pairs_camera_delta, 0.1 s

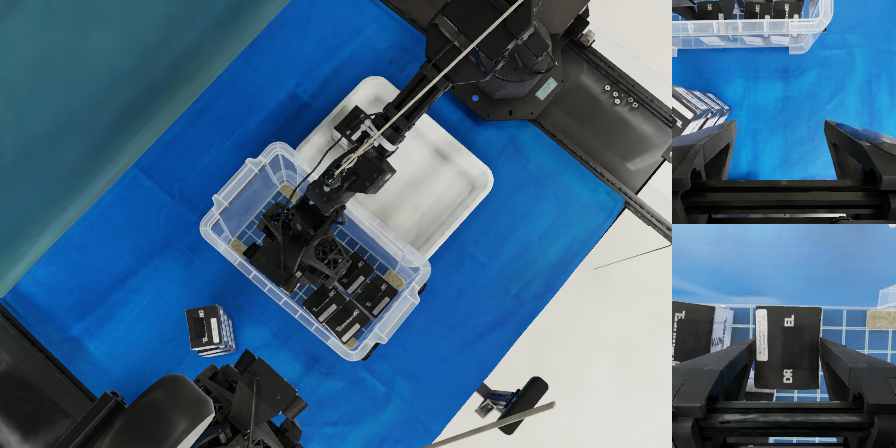R -73 72 1186, -30 53 79, -77 -62 13, 47. L -88 220 936, 33 -19 93, 75 65 -13, 69. Camera 1230, 0 -20 -98

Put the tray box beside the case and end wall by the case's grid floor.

R: position x=-2 y=+2 z=+1 rotation rx=+0.1 ry=+0.0 rz=-0.1 grip=-5 | L: rotation rx=+0.0 ry=+0.0 rz=+0.1 grip=+1
